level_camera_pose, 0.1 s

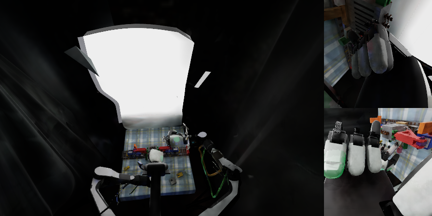R 35 1017 597, -28 89 35, 94 18 29, 90, tips 47 137 67, 57 20 76, 27 85 -6, 44 78 -15, 57 75 -29. L -78 1141 467, 30 93 20, 16 -25 95, 54, tips 36 -113 74, 41 -36 82, 19 -77 4, 34 -75 -9, 48 -74 -22. Camera 1183, -2 77 64, 100 3 0
R509754399472589535594518529090t500500500i500500500m500500500r500500500l500500500 L481785367530593520516475595054t500500500i500500500m500500500r500500500l500500500

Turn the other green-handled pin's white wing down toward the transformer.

R509754399472589535594518529095 L479787367530593519516475596060t500501500i500499500
